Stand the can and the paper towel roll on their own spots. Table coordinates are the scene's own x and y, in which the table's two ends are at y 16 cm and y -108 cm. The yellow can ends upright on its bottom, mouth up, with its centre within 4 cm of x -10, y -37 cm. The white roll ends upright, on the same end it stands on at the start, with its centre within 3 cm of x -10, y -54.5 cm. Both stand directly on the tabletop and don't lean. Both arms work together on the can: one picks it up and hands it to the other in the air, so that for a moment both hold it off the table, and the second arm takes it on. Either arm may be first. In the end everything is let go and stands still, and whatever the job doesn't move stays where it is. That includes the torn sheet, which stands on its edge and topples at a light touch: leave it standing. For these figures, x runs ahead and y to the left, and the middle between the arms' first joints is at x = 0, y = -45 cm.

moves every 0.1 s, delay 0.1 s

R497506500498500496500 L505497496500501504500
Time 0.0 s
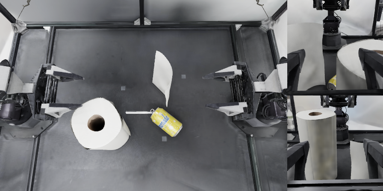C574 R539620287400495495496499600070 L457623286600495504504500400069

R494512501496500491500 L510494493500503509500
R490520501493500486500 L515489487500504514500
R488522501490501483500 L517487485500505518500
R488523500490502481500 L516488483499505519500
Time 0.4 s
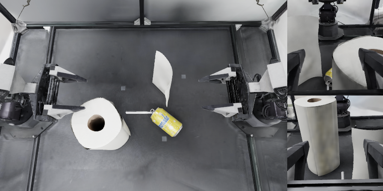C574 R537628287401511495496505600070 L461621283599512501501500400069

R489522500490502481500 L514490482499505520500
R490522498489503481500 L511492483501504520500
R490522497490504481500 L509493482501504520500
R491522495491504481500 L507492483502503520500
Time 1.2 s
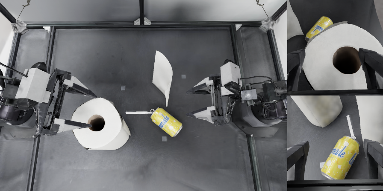C574 R533649284419559496514525596070 L467620271579561493493498400069

R495520489496508481500 L497492482503502519500
R496519487498508482500 L495491481503501519500
R496518486498509483500 L493491480503501519500
R497518484500510483500 L490490480504500519500
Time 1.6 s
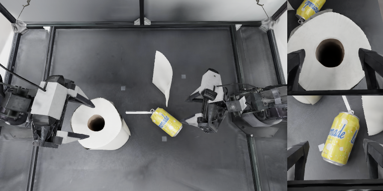C574 R533659280437578501531524592070 L466619264560580494491499400069

R498519483501512484500 L489490480504500519500
R499521481503513485500 L490498479504500518500
R499519481504512488500 L493505481504500516500
R498511486503509492500 L496505486503500510500
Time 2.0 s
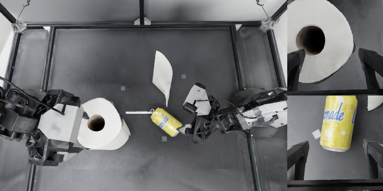C574 R534669273456589512550513586070 L463621257538592498491502400069

R496510491503506496500 L498499494501500504500
R495509495502505498500 L499494498
R495509496502504499500 L500492500
R496506496501503500500 L500492500
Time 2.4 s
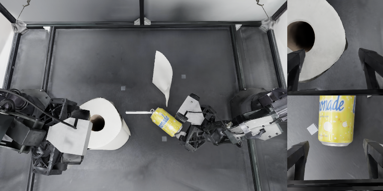C574 R534675271463591518556507582070 L463622255533594500490503401069

R496504497501503500500 L500492500
R496502496 L500492501
R495501497501502501500 L500492500
R495500497501502501500 L500493500
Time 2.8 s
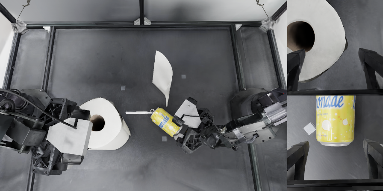C574 R534678270466592520559504581070 L463622255533594500490503401069

R496501497501502500500 L500492501
R496499497 L500493501
R496496498 L500493501
R496494499 L500493500
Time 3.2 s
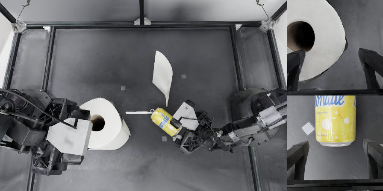C574 R534681270468592522560502580070 L463622255533594500490503401069

R496493499 L500493500
R496493499 L500493501
R495492499499501503500 L500493501
R497494499 L500493500
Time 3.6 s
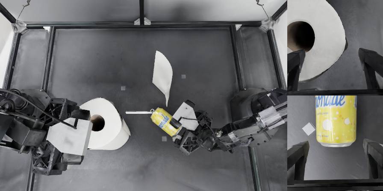C574 R534680270467592522560503580070 L463622255533594500490503401069

R498495499 L500493500
R498496499 L500493501
R498496499 L500493501
R498496499 L500493500
R499496499 L500493500
R499496499 L500493501
R499496500 L501493501
R499496500 L500493500
R499496500 L500493500
R499497500 L500493500
R499497500 L500493500
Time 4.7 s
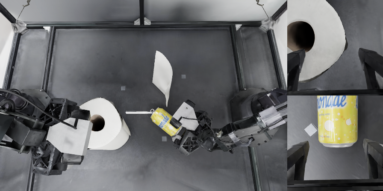C574 R533680269467592522561503579070 L463622255533594500490503401069

R499497500 L500493500
R499497500 L500493500
R499497500 L500494501
R499497500 L499495501
L499496501
L499496501
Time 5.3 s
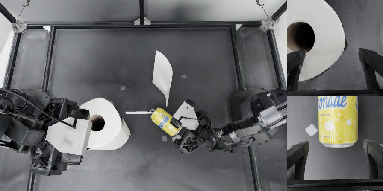C574 R533679269466592521561504579070 L463621255534594499491503400069

L499496501
L499496501
L500496501
L499496501
L499497501
L499498501
L500498501
L500498501
hold
hold
L500498500
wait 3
R495511505
R491523511500501500500
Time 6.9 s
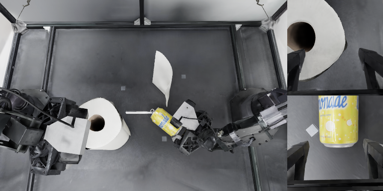C574 R533679269465591521560505580070 L463621255534594499491503400069

R490532514 L506512500
R492535514 L512526500
R495532511 L513536501
R496529509 L513541502
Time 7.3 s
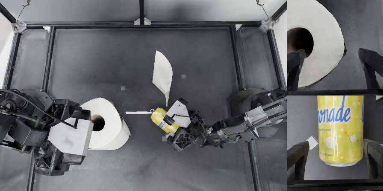C574 R527688272464591521561506579070 L466625254537593498491502400069

R499523508 L511536502
R500519507 L508531501
R503513505 L505524501501499502492
R505509504 L503519502501499502492
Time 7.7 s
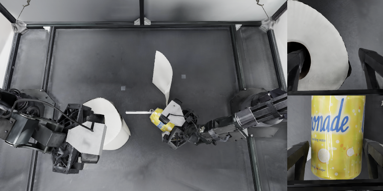C574 R525693274464591521561506579070 L469634254537593498491502400066

R505506503501501498483 L501514502501500502460
R506506503501501498483 L500511502501500502460
R505506503501501498488 L499510502501500502460
R505506503501500498489 L498510502501499503460
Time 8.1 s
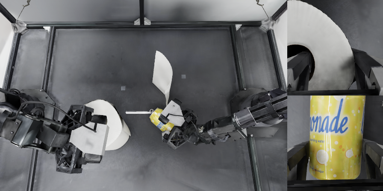C574 R525694274464591521561506579065 L470635254538593498491502400046

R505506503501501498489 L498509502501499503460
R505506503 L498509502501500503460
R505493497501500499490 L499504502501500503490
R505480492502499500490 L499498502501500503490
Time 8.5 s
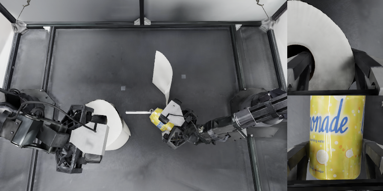C574 R526693274465591522562505579065 L470635254538593498491502400046

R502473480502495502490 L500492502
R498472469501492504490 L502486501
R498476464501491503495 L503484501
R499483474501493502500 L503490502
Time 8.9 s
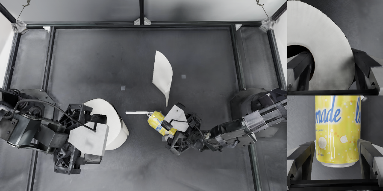C574 R526684266461589521556505583054 L469630254536593499491502400046

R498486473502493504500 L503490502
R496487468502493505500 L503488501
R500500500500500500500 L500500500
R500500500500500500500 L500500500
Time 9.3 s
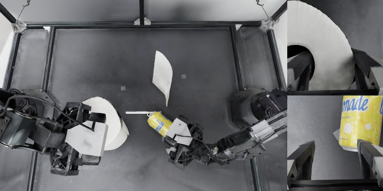C574 R525680258456588519550506586054 L470627254536593499491502400045

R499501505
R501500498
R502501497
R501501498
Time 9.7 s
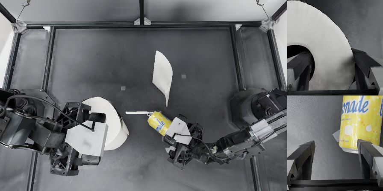C574 R524680260456588520551506586054 L470627254535594499491502400045

R501501498
R502501498
R506498504500502498516
R509496508499504497516
R508495508499504497509
R507498509499504497500
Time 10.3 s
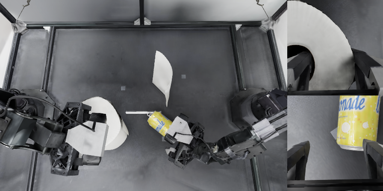C574 R526679261459589520554506584069 L470627254535594499491502400045

R507500510499504497500
R507500510499504497500
R507500510499503497500
R508501510499503497500
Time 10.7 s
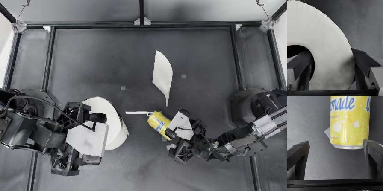C574 R528678263462590521558505581069 L470627254535594499491502400045

R508502510500503497500
R508503509500503497500
R507503507500502498500
R505503505
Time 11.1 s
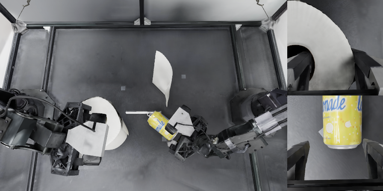C574 R529678265465591521561505579069 L470627254535594499491503400045

R504503503
R503503503
R503503503
R503502503
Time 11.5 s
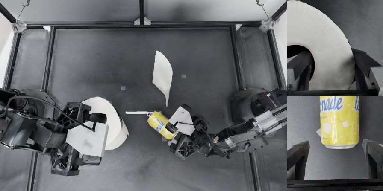C574 R529678266465591521561505579069 L470627254535594499491503400045

R502501501
hold
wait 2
R497513504
R493524508
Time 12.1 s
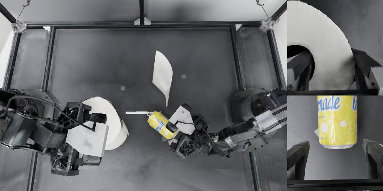C574 R530679266465591521560505580069 L470627254535594499491503400045

R494522507
R494521507
R494522506
R494522506
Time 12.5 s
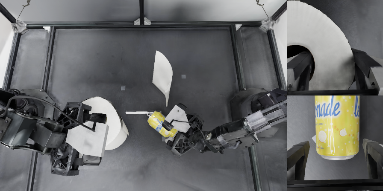C574 R527687269465591521560505580069 L470627254535594499491503400045

R496515504
R497512504
R497512503
R498513503
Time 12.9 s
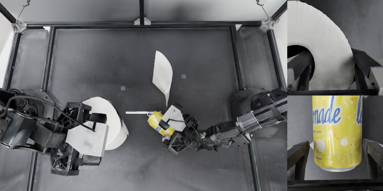C574 R525691270465591521560505580069 L470627254535594499491503400045

R498512504
R498509503
R499509503
R499510502
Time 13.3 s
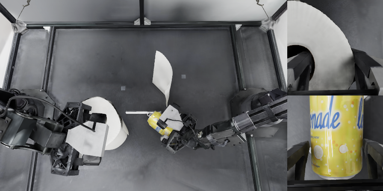C574 R524693270465591521560505580069 L470627254535594499491503400045

R499510503
R500507503
R501504502
R501503501500501499460
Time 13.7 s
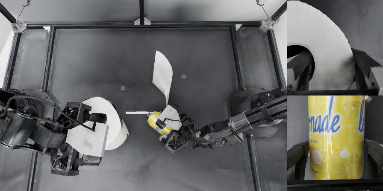C574 R524695271465591521560505580069 L470627254535594499491503400045

R501503501500501499460
R501503501500501499460
R501503501500501499460
R501503501500501499460
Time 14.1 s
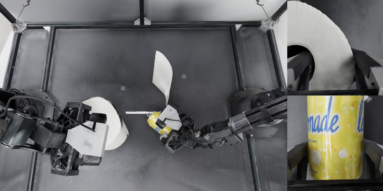C574 R524695271465591521560505580064 L470627254535594499491503400045

R501503501
R501503501
R501503501
R501503501
R501503501
R501503501
R501503501
R501503501
R501503500
R501503501
R501503501
R501503501
R501503501
R501503501
R501495499
R501487497501501499490
R501475488502499501490
R498464479501496503490
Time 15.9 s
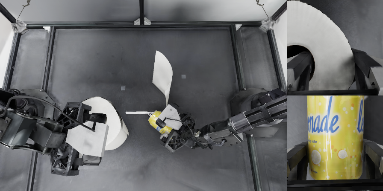C574 R525693271468592523562502578064 L470627254535594499491503400045

R495463466501492505490
R494467460501490505490
R495473461502490505490
R494476460502490506490
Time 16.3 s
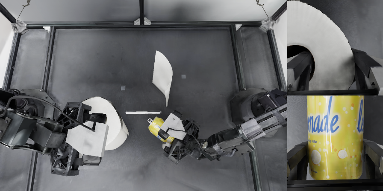C574 R525684261463590522555502583064 L470627254535594499491503400045

R493479457502490507490
R493482459502491507490
R494484458502491508490
R494485456503491509490
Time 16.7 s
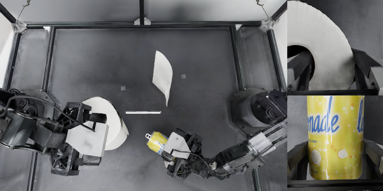C574 R523679248455587521546503589064 L470627254535594499491503400045

R495486458503491509490
R495484456503492509490
R495483458503493510490
R495483460502493510490
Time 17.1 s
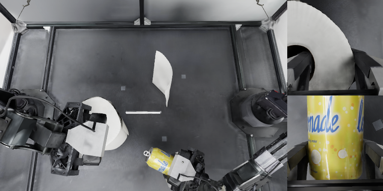C574 R522676235446582520539503592064 L470627254535594499491503400045

R497487471501494507490
R497487476501496506490
R497488478501496506490
R498488477500496506490
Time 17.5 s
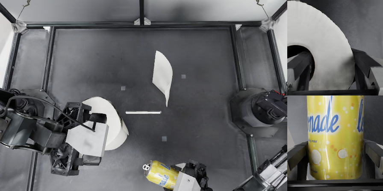C574 R522673227440578519534503594064 L470627254535594499491503400045

R500489478500496505490
R499490482500496505490
R499491484500497505490
R499490484500497504490
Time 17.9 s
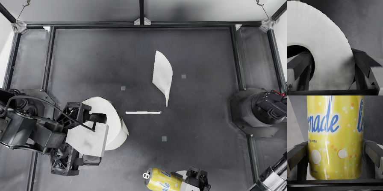C574 R522672223437575518531503595064 L470627254535594499491503400045

R500490485499497504490
R500490485499497504490
R499491486499497504490
R500492489500498503490
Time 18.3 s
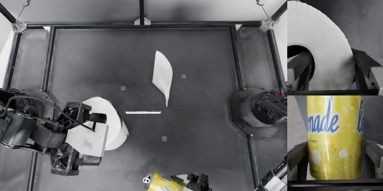C574 R522672220435574517529504596064 L470627254535594499491503400045

R500491491499498503490
R500492492499499503490
R499492492499499502490
R500493492
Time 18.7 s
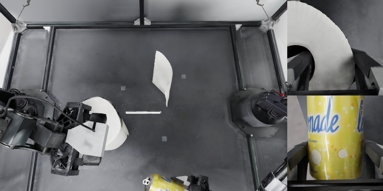C574 R522671220435573518529503596064 L470627254535594499491503400045

R500492493
R500492494499498502490
R500492493499498502490
R500494494
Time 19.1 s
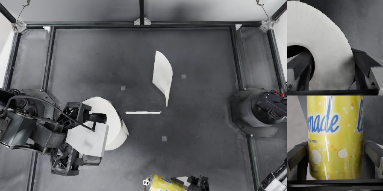C574 R522671219434574517529504595064 L470627254535594499491503400045

R500494495
R500494495
R500494495
R499494496
R500495496
R500496498
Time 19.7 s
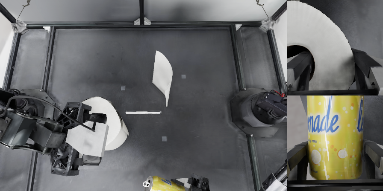C574 R522671218434573517529504596064 L470627254535594499491503400045

R500496499
R500496499
R500496499
R500496499
R500496499
R500496499
R500497499
R499498500
hold
R499498500
hold
R499498500
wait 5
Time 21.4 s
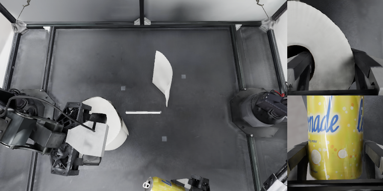C574 R522670218433573516528505596064 L470627254535594499491503400045

hold
L508491499
L516482499
L527480498500502500490
L534482498499504500490
L533486498499504501490
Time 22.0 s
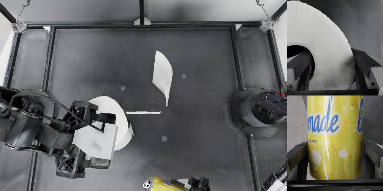C574 R522670218433573516528505596064 L478621253535594499488503401045

L535493499499504500490
L537499497500506500490
L535502497500506500490
L535505498499506500490
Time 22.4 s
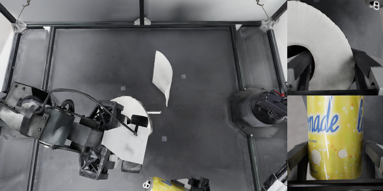C574 R522670218433573516528505596064 L491621253534594497481503402045

L536507498499507500490
L534507498499506499490
L535506498499506499490
L537504497498506499490
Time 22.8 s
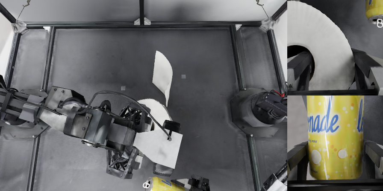C574 R522670218433573516528505596064 L504625253534594494473503404045

L534504497499505500490
L531507498499503499490
L530510498499503499490
L523513498499502499490
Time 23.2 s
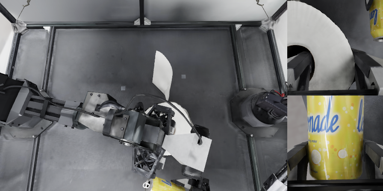C574 R522670218433573516528505596064 L516630252533594492468503405045

L515513499
L507508499
L503505498498501498490
L500504499
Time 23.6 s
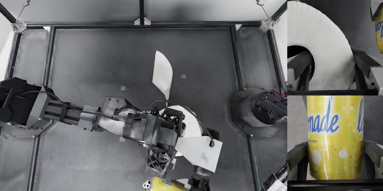C574 R522670218433573516528505596064 L521634252534594492468503405045

L499505500
L498505500
L497505500
L498505500500500501525
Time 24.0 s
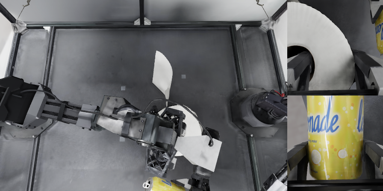C574 R522670218433573516528505596064 L521634252535593491468503405045

L498505499500501501525
L497504500499501501521
L498502500
L497500499
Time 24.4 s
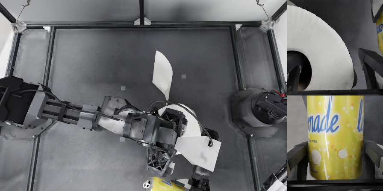C574 R522670218433573516528505596064 L521636252534594491467503406069

L497498500
L497497500
L493484501
L489472503
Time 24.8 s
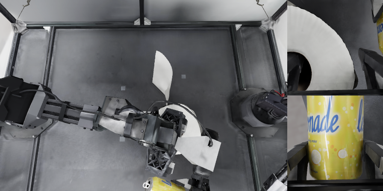C574 R522670218433573516528505596064 L521636252533594492467503406069

L482455505
L478445507
L468441509
L461442510
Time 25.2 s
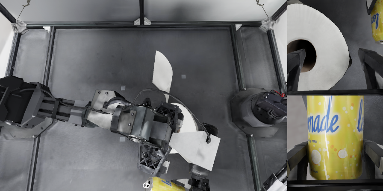C574 R522670218433573516528505596064 L514622254532594492467503406069

L471458507
L482472503
L492485501
L494490501
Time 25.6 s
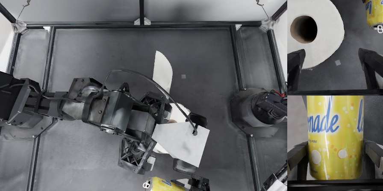C574 R522670218433573516528505596064 L508614255532594492466503406069

L494489501
L494489501
L494489501
L494490501
L495491501
L495491501
L496493500
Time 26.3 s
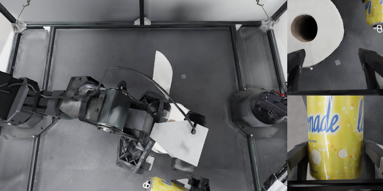C574 R522670218433573516528505596064 L508613255533594491466503406069

L496495500
L496495500
L497494500
L497495500
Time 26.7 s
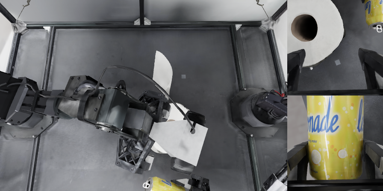C574 R522670218433573516528505596064 L508613255533594491466503406069

L497494500
L497494500
L497495500
L497495500
L497495500
L497495500
R490499504503502504490 L489500499497500496500
R479498507506504507490 L482504497495500491500
R470499511508506509490 L470501496493501487500
R466499514509507510490 L462500494492501486500
